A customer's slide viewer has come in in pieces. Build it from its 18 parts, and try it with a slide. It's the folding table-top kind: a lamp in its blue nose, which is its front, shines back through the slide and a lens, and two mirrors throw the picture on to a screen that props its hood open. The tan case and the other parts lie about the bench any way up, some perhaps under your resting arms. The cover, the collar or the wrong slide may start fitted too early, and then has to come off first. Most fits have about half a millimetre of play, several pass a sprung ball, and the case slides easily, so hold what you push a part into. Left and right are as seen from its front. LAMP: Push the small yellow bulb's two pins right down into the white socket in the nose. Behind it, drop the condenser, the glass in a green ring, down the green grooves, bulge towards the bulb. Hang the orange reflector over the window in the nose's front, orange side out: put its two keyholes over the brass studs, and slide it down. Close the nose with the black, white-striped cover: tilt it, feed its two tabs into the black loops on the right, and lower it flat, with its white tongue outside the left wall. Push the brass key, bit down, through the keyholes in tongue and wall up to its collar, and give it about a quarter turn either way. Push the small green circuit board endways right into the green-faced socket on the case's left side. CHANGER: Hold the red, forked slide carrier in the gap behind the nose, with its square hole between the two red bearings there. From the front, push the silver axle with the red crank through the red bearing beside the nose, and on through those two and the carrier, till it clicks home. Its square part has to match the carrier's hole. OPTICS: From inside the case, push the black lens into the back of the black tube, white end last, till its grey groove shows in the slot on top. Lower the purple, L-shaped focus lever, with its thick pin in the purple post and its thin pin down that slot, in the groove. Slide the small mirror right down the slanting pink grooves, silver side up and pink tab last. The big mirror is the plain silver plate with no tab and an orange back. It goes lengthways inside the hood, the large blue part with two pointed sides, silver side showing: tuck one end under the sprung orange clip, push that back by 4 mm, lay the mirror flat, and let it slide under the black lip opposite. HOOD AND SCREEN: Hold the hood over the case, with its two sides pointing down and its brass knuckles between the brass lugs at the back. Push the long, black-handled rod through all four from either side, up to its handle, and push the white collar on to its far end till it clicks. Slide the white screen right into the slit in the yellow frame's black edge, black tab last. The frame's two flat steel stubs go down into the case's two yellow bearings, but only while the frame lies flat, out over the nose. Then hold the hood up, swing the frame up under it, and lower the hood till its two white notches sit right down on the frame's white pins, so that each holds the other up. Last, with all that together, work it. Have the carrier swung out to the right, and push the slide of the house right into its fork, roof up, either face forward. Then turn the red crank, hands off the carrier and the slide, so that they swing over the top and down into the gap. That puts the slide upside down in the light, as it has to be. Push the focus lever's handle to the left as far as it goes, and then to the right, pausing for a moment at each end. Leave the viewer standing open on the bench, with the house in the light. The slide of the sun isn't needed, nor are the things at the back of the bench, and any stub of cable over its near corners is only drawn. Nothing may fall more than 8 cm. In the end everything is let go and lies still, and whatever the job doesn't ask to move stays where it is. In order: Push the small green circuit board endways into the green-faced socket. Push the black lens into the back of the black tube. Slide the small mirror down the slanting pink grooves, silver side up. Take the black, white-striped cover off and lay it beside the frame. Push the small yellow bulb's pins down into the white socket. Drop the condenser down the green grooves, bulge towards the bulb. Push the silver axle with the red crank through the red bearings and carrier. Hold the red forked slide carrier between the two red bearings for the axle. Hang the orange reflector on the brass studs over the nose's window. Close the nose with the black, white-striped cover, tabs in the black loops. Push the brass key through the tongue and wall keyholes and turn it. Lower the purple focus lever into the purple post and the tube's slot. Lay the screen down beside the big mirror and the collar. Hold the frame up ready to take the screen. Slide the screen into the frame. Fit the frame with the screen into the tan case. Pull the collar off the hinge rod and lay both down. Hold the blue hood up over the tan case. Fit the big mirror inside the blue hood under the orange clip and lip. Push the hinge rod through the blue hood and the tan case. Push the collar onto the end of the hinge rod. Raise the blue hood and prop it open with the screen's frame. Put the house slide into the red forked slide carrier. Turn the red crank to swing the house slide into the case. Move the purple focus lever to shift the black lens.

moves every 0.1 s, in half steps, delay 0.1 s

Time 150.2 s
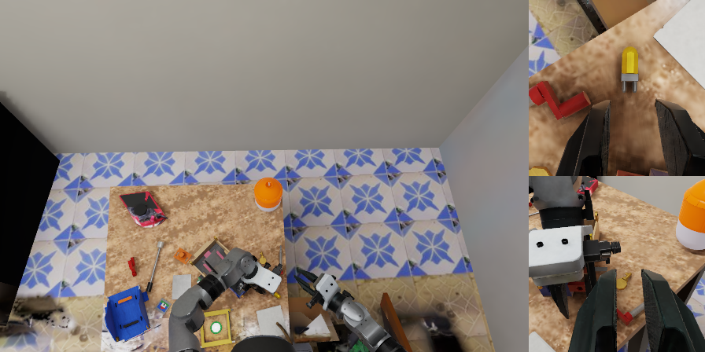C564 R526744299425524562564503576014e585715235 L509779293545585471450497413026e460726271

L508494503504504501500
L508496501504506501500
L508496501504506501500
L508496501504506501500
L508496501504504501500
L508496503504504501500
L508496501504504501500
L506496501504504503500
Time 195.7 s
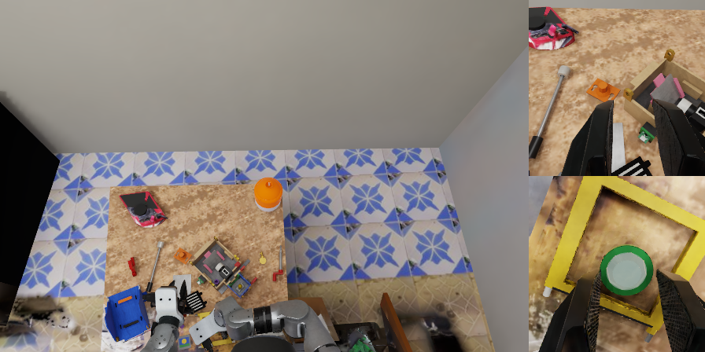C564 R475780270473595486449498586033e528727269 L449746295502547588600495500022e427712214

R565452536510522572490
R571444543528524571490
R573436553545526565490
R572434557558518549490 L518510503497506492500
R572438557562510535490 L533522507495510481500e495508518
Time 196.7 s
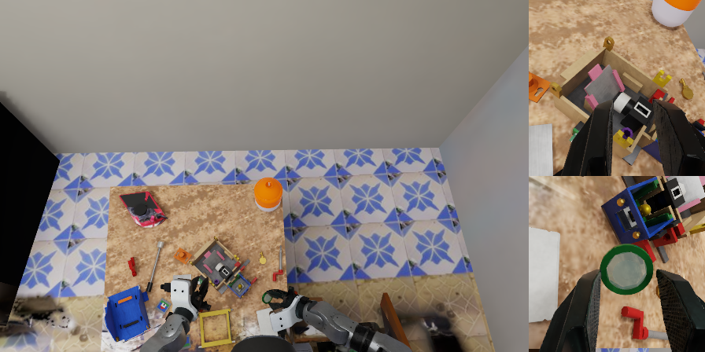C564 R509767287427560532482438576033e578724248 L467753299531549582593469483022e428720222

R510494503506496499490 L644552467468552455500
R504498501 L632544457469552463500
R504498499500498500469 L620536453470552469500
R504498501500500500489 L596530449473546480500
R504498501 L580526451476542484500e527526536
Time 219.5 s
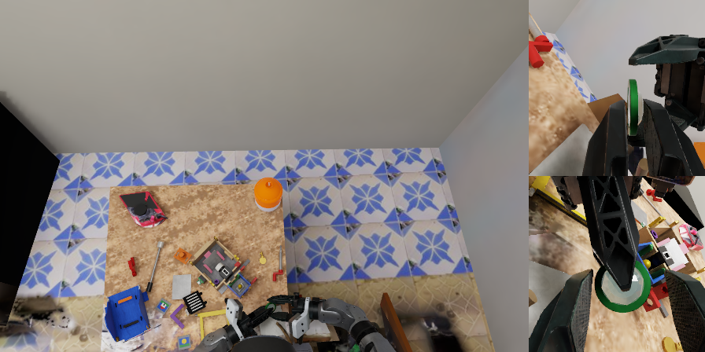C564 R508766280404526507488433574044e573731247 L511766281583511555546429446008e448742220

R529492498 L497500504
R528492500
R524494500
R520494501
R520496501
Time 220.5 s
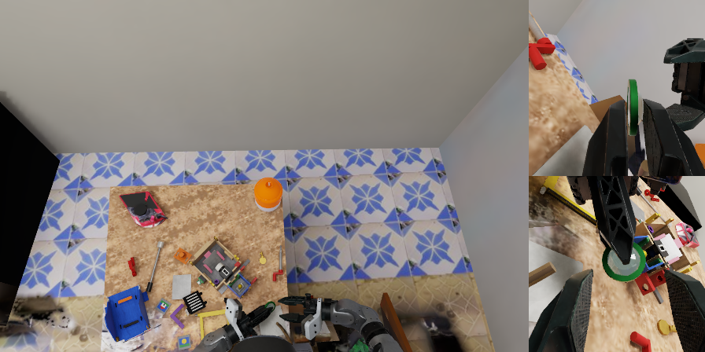C564 R516764279403525507488433574044e576728246 L511766281582511556546430446008e447742221

R506500503
R504500503
R504500503
R504500503
R504500503
R504500503
R504500503 L489494508502502512492
L477488519504502525492
L457480532507506546492
L446478541508506558492
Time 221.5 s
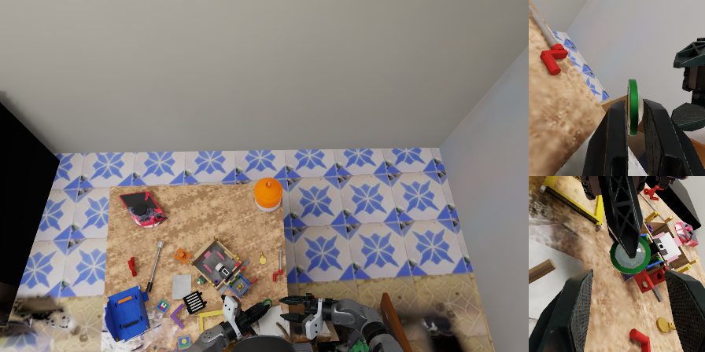C564 R516764279404525507488433574044e576728246 L508766284581519555553437444008e444740223

L436482547507506566492
L436488549506506568492
L434500549508506568492
L431510546508506568492e482470556
L437516541505504559492
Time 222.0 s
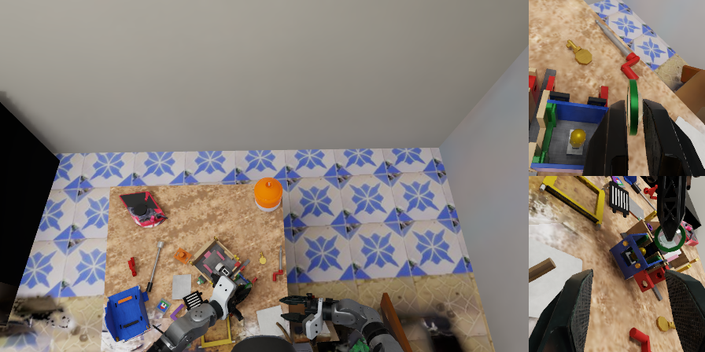C564 R517764279404525508488433574044e576728246 L494764295566552554572474436008e434731236

L440518540506502553492
L449518531506500541492
L458518524503498533492
L471510516501498518492
L480504513503498510492
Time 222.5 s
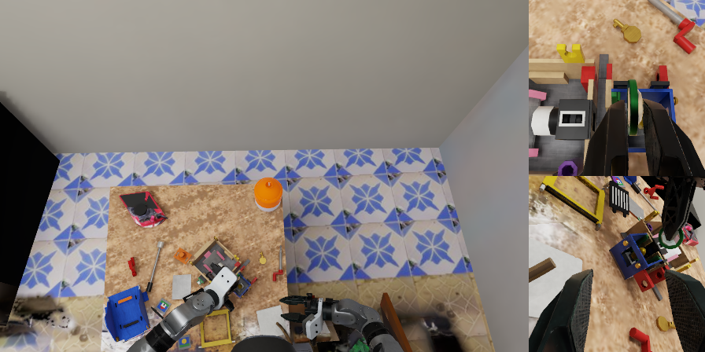C564 R517764279404525508488433574044e576728246 L486767300550568553574497433008e433728243

L485500508503498505492
L486496510503496505492
L488496510
L491496509
L493494509
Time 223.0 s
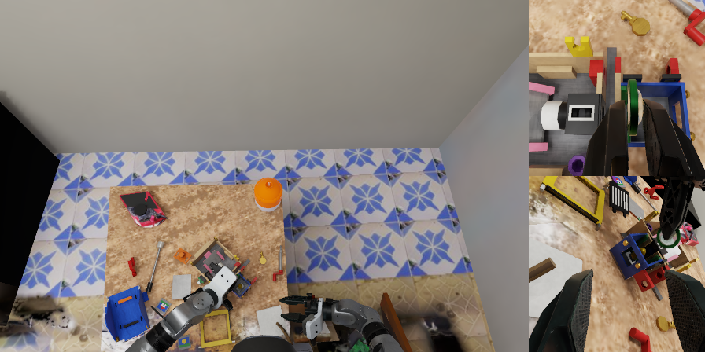C564 R517764279404525508488433574044e576728246 L485768300548570553574500433008e433728244

L493494509
L495494507
L495494509
L493494507
L493494507
L493492509
L493492509
L493494507
L493494509
L493492509
L493492509
L493492509
L493492509
L493492509
L493492509
L493494509
L495496505
L497498504
L497498504
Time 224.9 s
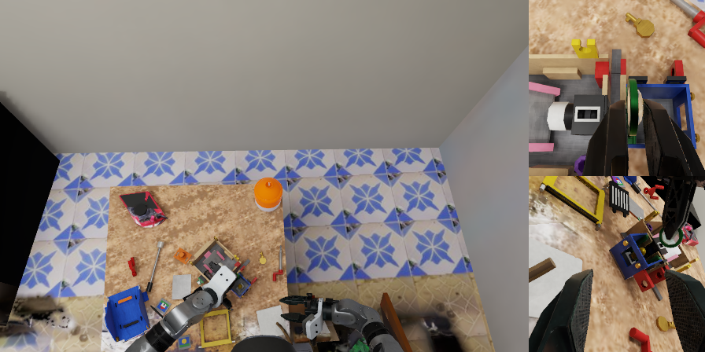C564 R517764279404525508488433574044e576728246 L484768301547570554575501434008e433728244

L498502502496502497492
L500506500494502497492
L498512502
L498514502
L500512500
L500508502
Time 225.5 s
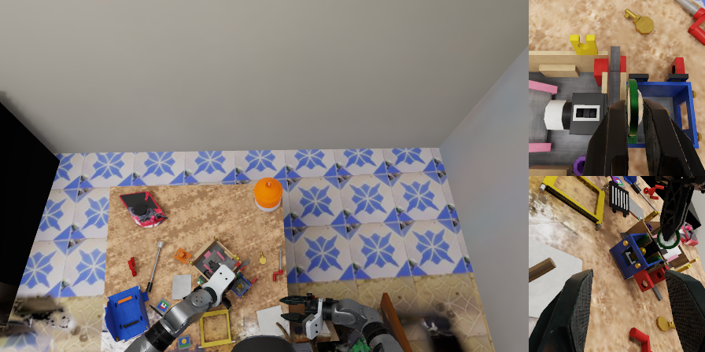C564 R517764279404525508488433574044e576728246 L484769301548570552574499433008e433728244

L500506500
L500504498
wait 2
L500508498
L500512498498500498492
L500512498
L498514498
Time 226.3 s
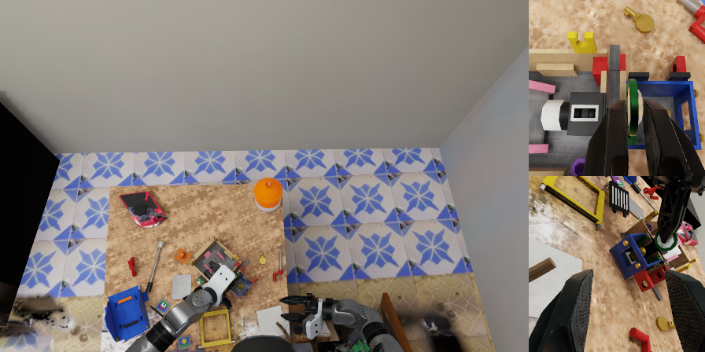C564 R517764279404525508488433574044e576728246 L484770301549570552574498433008e434728244

L500516500
L500516500
L500516500
L498516500
L498514500
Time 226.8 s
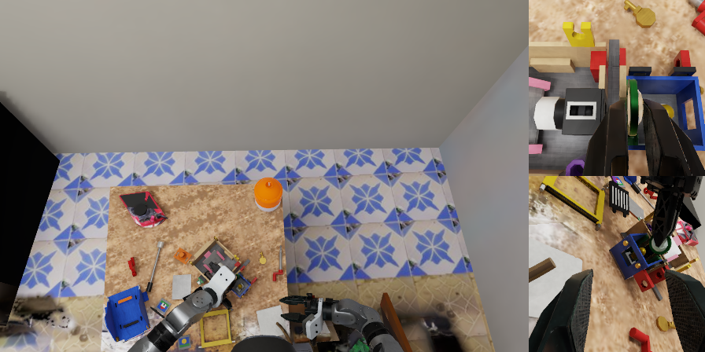C564 R517764279404525508488433574044e576728246 L484773301549570552574498433008e434729243

L498510500
L500506498
L500504498
L500504498
L500504498
hold
L500504498
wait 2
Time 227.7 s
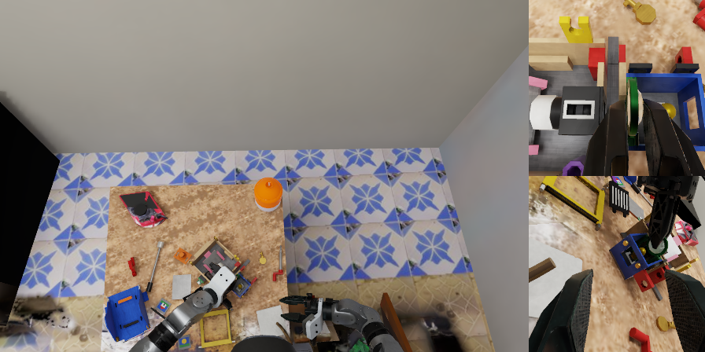C564 R517764279404525508488433574044e576728246 L484774301549570552574497433008e434730243

hold
hold
L498502500500500500514
L500502500500502500507
L500498500
hold
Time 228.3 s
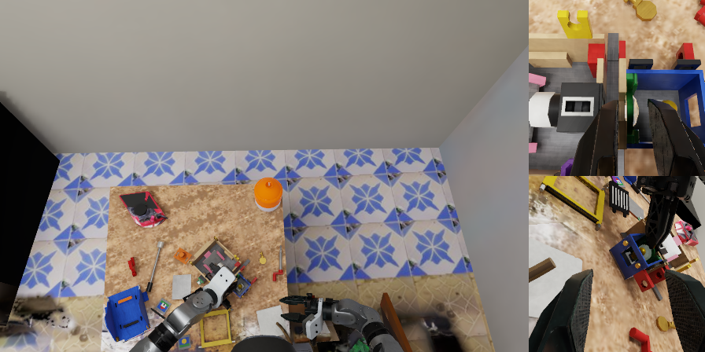C564 R517764279404525508488433574044e576728246 L484775301549570552574497433016e434730243

L499496504
L499496504
L499496504
L496486499
L492478497
L489466490
L488462484
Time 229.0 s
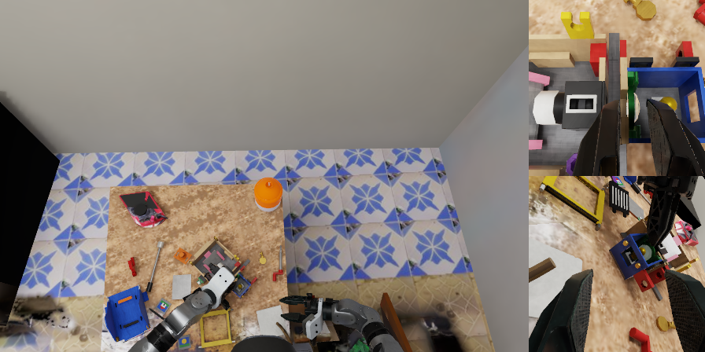C564 R517764279404525508488433574044e576728246 L483773300549570552574498432015e433729242

L488462484
L492464487
L495476493
L498486498
L500494500
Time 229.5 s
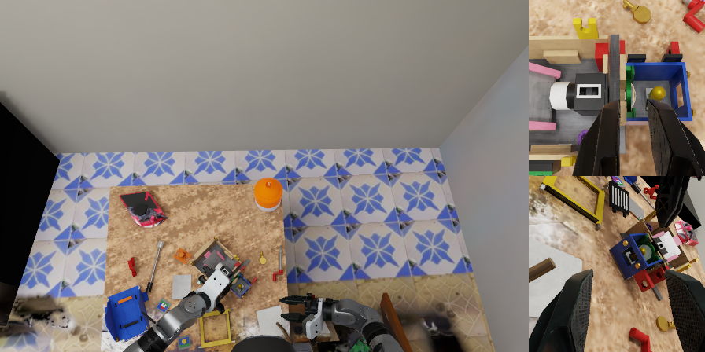C564 R517764279404525508488433574044e576728246 L481767298549570552574498432015e430725240

L500496500
L500496500
L500496500
L500496500
L500496500
L500496500
L500496500
L500496500
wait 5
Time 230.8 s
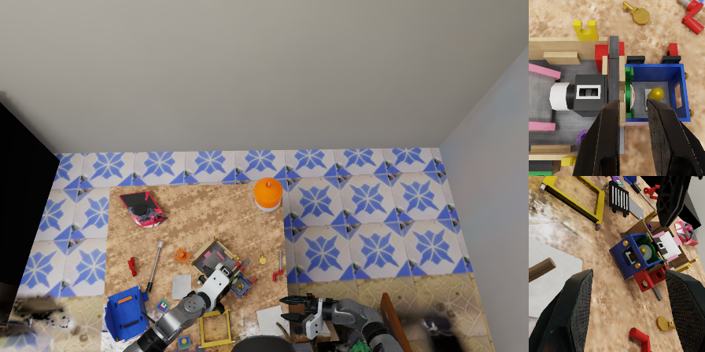C564 R517764279404525508488433574044e576728246 L481767298550570552574498432015e430725240

hold
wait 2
R520488501498502500500 L502478500500498498507
R540474500 L504456501500496498507
R557456498 L523424509504484488500
R559448495 L540404518505472481500
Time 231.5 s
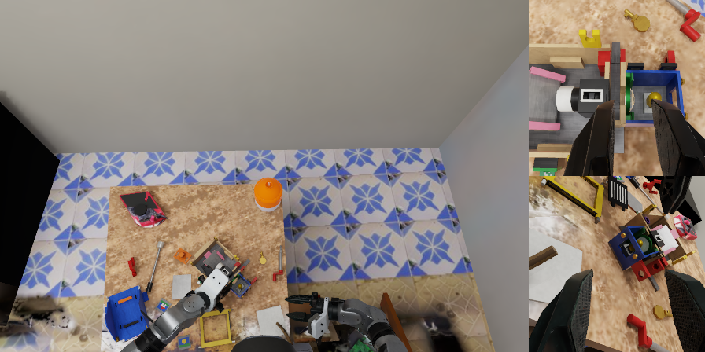C564 R522761280404527509488434574044e578725245 L481762298549569554576498435021e431725242

R549456495 L571418529502454472500
R537466495502500502500 L588442533497442467500
R520482499 L606492538484436471500
R510492499 L605530542474434482500
R500496500 L601572543472444498500
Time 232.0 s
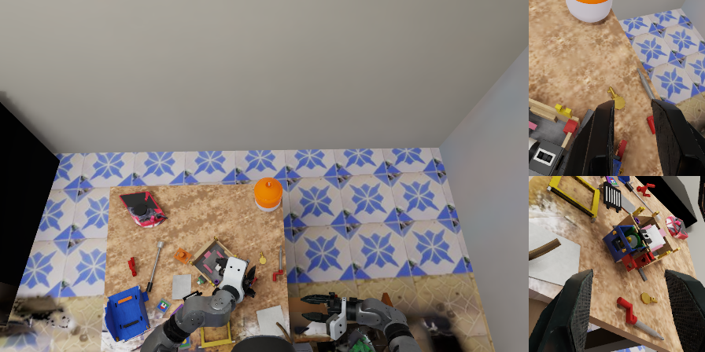C564 R530754279404527509488434574044e582718245 L499747307538559571592480467021e446735253

L591594542474452512500e646524523
L567610536481464519500e616512507
L558610529487476520500
L531600523495486518500
L529584512500494512500
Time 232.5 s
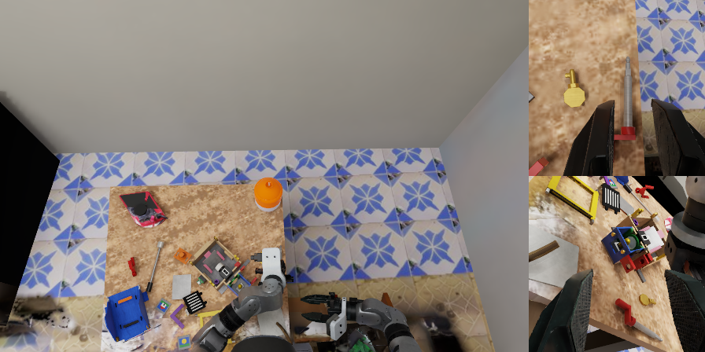C564 R530754279404526509489433574044e582718245 L516768314513573567598481501021e472741258

L517558507503498507500
L520542503503502505500
L516520500504504503500
L519504497506506503500
L518492499506506501500
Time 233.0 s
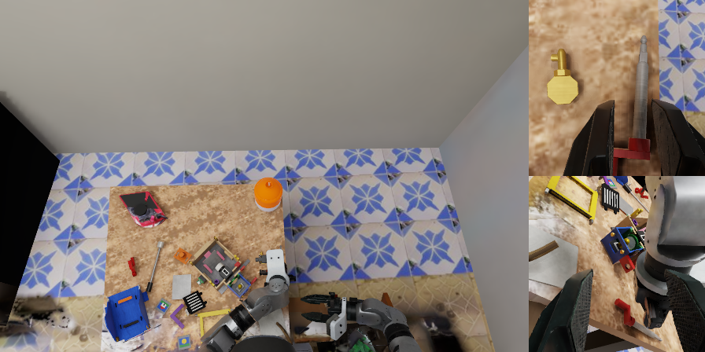C564 R530754279404526509489433574044e582718245 L516780316507575566599486506021e477741257

L519492497506506501500
L519492497504506501500
L519492497504506501500
L519492497504508501500
L519492495504508501500
L519492495504508501500
L519492497504506501500
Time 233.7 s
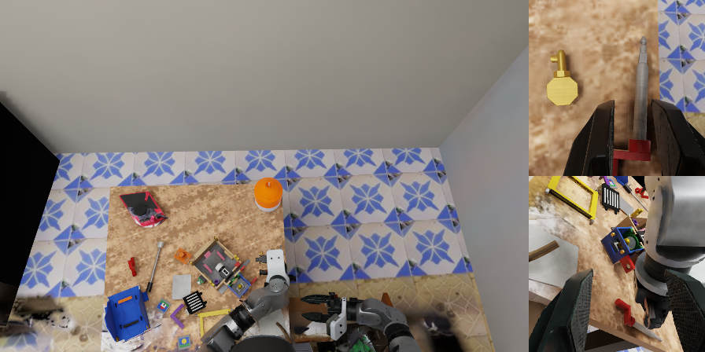C564 R530754279404526509489433574044e582718245 L516780316507575566599486506021e477741257

L519492497504506501500
L519492497504506501500
L519492497504506501500
L519492497504506501500
L519492497504506499500
L514492498504506501500
L508494501
L506494501
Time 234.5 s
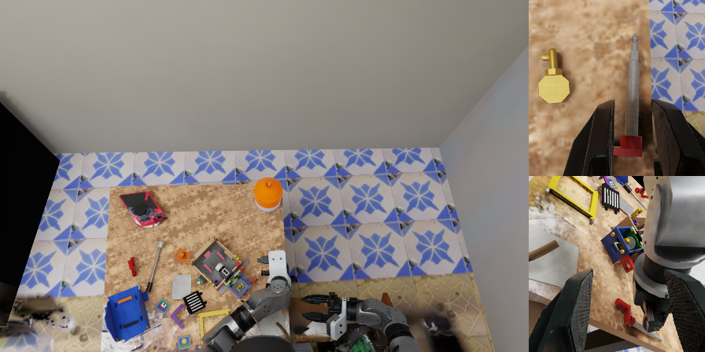C564 R530754279404526509489433574044e582718245 L518780315508574567599486504021e477741257

L506494501
L506494501
L506494501
L506494501
L506494501
L504496501
L502498500
hold
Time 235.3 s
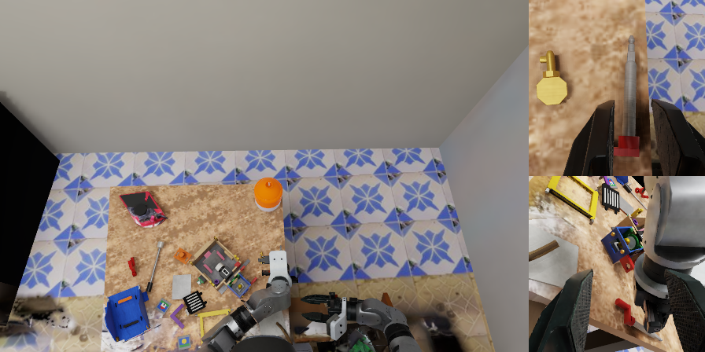C564 R530754279404526509489433574044e582718245 L518779315508574567599486503021e477740257

hold
L501500504
L501504508
L498508512
L497508508
L499506508500500500500
L499506510
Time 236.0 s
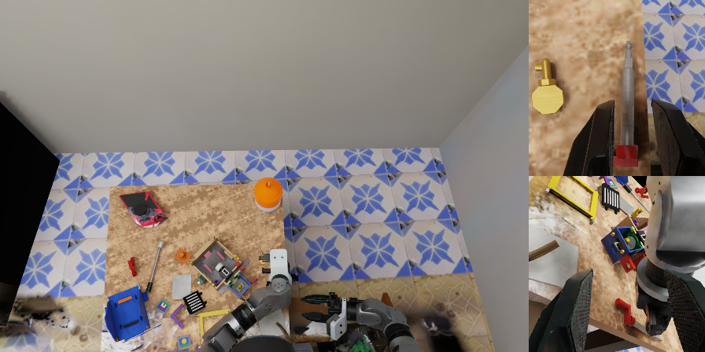C564 R530754279404526509489433574044e582718245 L519780317509573568599486501021e478740258

L498506514
L499506510
L499508508
L499510508
L499512510
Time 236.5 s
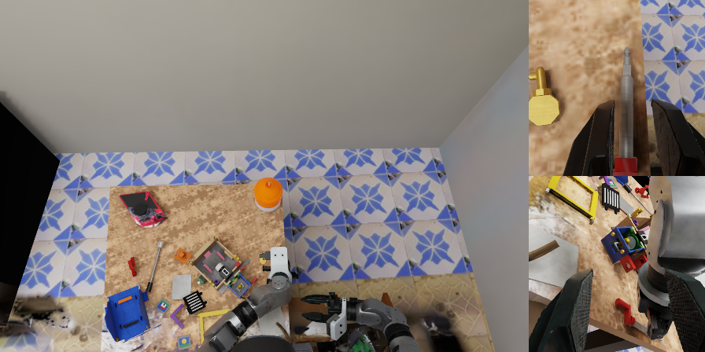C564 R530754279404526509489433574044e582718245 L519781319510573568599486501021e479739259

L497510508
L497510508
L497508510
L499510510
L497508508
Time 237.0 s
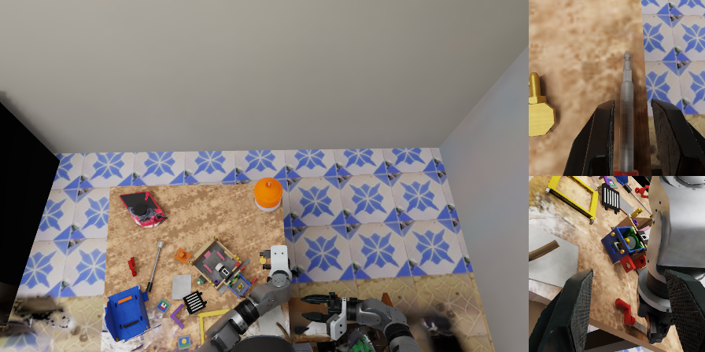C564 R530754279404526509489433574044e582718245 L519782320510573568599486501021e480738260

L497510508
L497510510
L499510510
L497508506
L495506503
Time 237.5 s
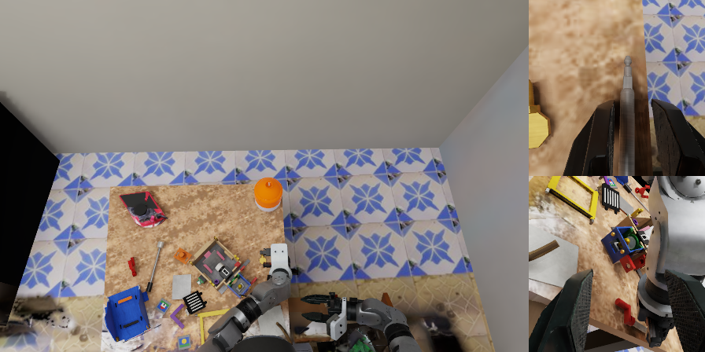C564 R530754279404526509489433574044e582718245 L519784322510573568599486501021e481737261

L496502501500500500478
L498502502500500500478
L498500502500500500490
L496502501500498500492
L496502501500498500492
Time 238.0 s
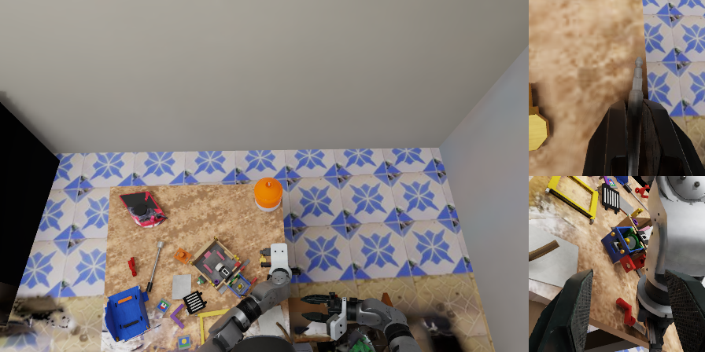C564 R530754279404526509489433574044e582718245 L519784322510573568599486501008e481736261

L496502501500498500492
L496502501
L496502501
L496502501
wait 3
L498480498
L500460498
L503428496502502498492
L503414490503502496492
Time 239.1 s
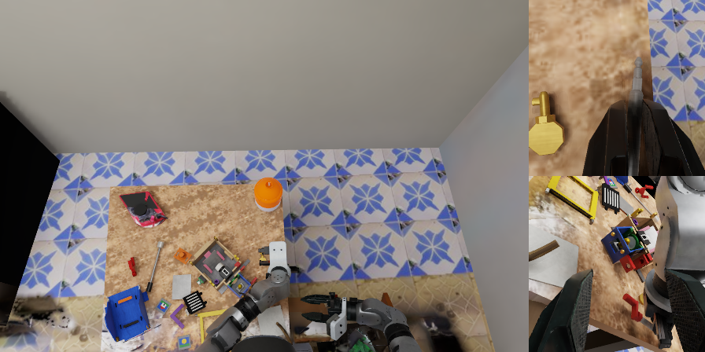C564 R530754279404526509489433574044e582718245 L518780323508572569599487502008e480737262

L496384497518504499492
L495368503531504498492
L492356513550508501492
L493354517562512503492
L500356516574518507492e469502502
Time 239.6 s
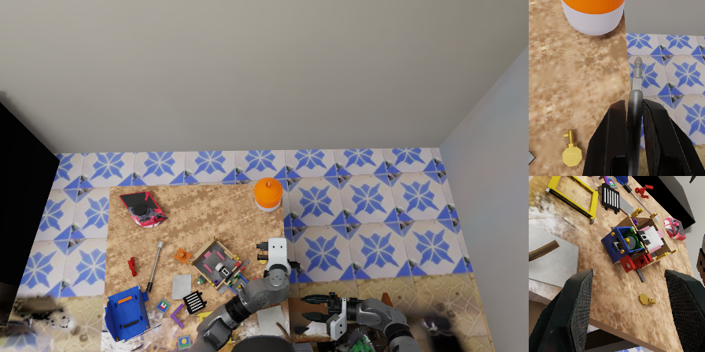C564 R530754279404526509489433574044e582718245 L516755325510556582599488496008e474737263

L502362512578522507492e467500501
L507372505577526509492
L508382499575528511492
L518390488575532513492
L523394479573536513492
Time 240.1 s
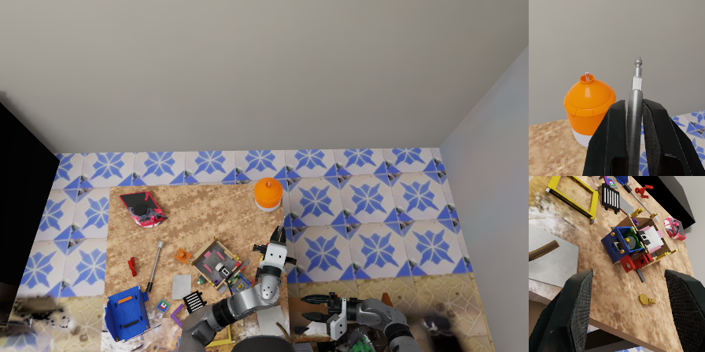C564 R530754279404526509489433574044e582718245 L516728328524507597597504475008e465735264

L524406471570538516492
L525412465570538518492
L527424455568542520492e465484501
L525436453565542524492e469482502
L522450449563542527492
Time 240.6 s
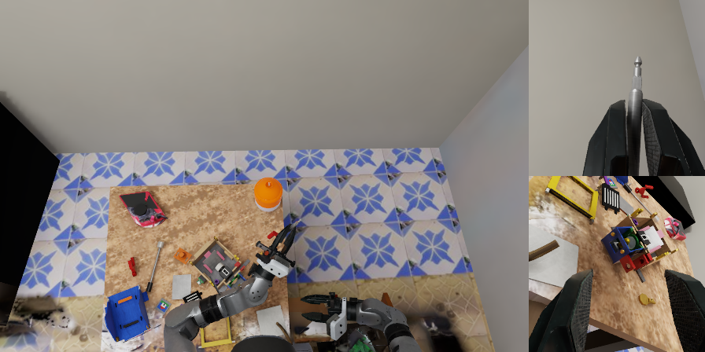C564 R530754279404526509489433574044e582718245 L523710321555467577583535456008e455730266

L520462448562540529492
L521476442560542533492
L519488442558542535492
L512502443555542538492
L508510443553542540493
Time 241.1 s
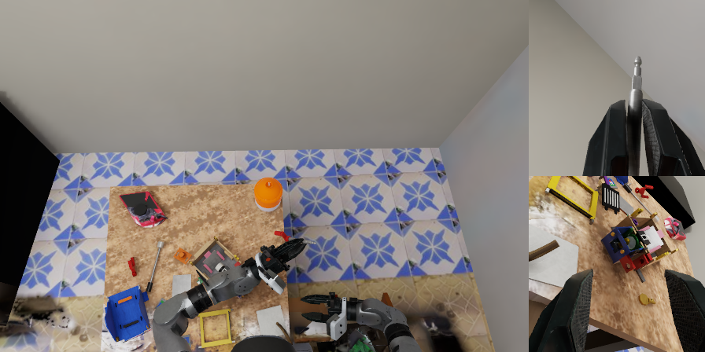C564 R530754279404526509489433574044e582718245 L529705308584459535553573457008e450724269

L502522446550540544492
L497530449548538545493
L490542456548536547493e504470515
L486548460548536547493e508470515
L479552467545534549493
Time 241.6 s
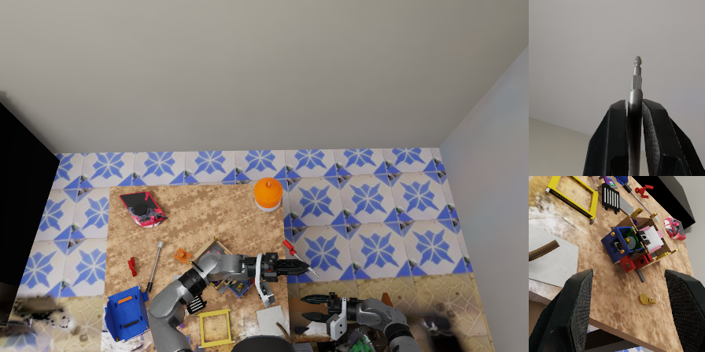C564 R530754279404526509489433574044e582718245 L531713294599489493510598480008e450715273

L474552470545534549493
L467564475543532553493
L460570480543530555493
L456574485541530554493
L451574491540528556493
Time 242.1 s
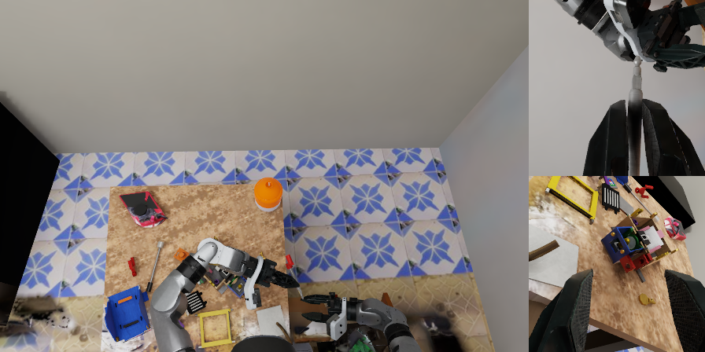C564 R530754279404526509489433574044e582718244 L525728286588536469468593518008e453708276

L446578498540526558493
Re497510493 L441580503540524558493
Re497510493 L437586505540524558493
R499496504 L432588508540524558493
R499496506 L436590509535520554493
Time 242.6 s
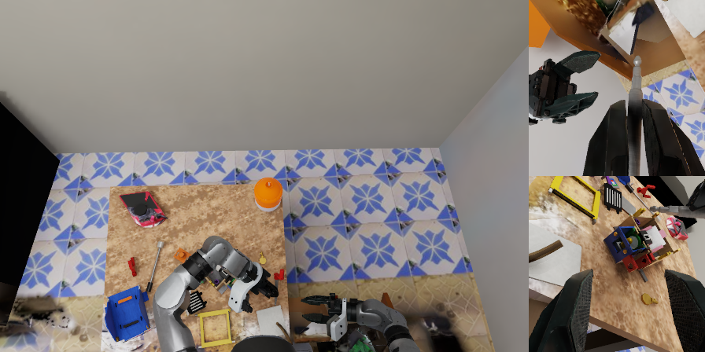C564 R531754278404527508488434574044e582719244 L511749285553580471439560552008e455704278

R497498504 L442590510532516547493
R498498502 L460582508522510531493
R497498504 L473576506515506518493
R508502515505496491479 L489556506509500507493
R521506525509492479479 L495540505506498503493
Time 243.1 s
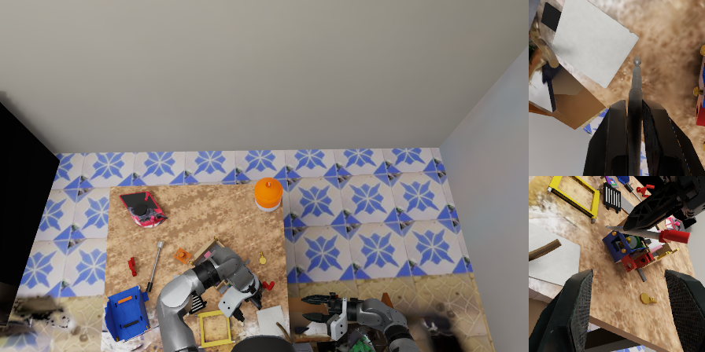C564 R531754279404527508487433573039e581719245 L500768285524595482433529568008e456708278

R516524543517478464487 L503518507
R507540550523466455500 L505506505
R492552541527454455500 L505498505
R491556523524448457500 L505496505499496496493e500488502
R489538506526444463500 L505496505499496496493e500488502
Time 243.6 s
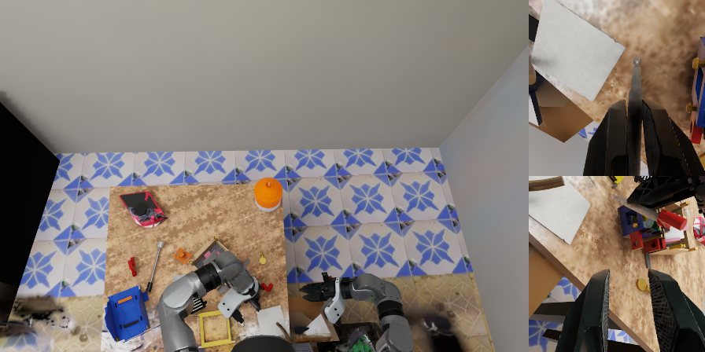C564 R531759288414550494455429554023e576719257 L499772285522596484434527570008e457710277

R490516501529440468500 L505496505499496496493
R482486501532436474500 L506494503499494496493
R473466508535434481500 L505492505501494496493
R460460510534432487500 L507492505501494496493
R456468510532432489500 L510492503499494494493
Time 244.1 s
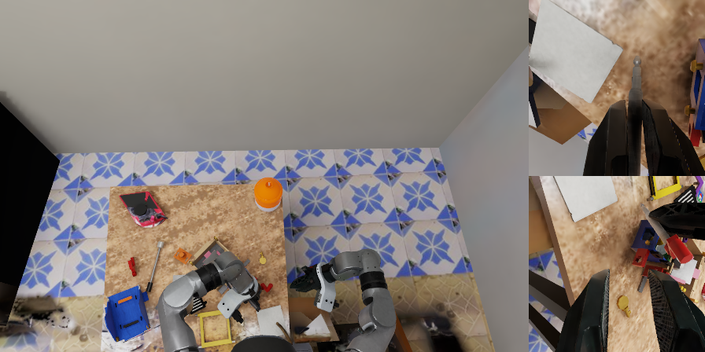C564 R524756292431568476428431509023e567714270 L499773285521596484433526570008e457709277

R456492508528442490500 L508492503499496494493
R456506508525452494500 L508492503499496494493
R462508511523466497500 L506492503499496496493
R467502515522474499500 L505494505499494496493
R480498513514486500500e484478510 L505494507499494496493
